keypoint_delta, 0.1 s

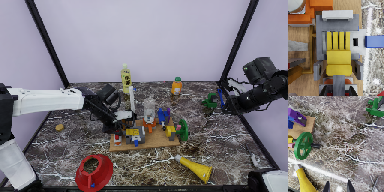R 324 430 409, -21 88 42, 96 10 28, 22. L -117 570 417, 42 91 4, 10 -1 -99, 30. Camera 653, -1 65 76, 100 1 0

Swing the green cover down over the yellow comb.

R500500500504501501496500499 L487476497502500499501499508
